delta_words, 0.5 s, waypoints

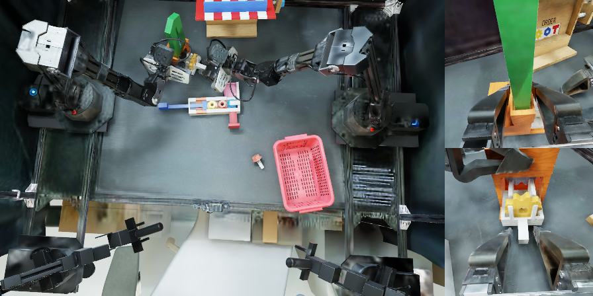R -69 1023 469, -82 46 33, 37 0 93, 30. L -140 956 499, 36 30 88, 93 0 -38, 28. Camera 1048, 0 98 18, 100 0 0

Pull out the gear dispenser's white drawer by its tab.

R right 15 up 25 near 6 tipaway 0 close 1 L left 2 down 2 tipleft 1 close 13
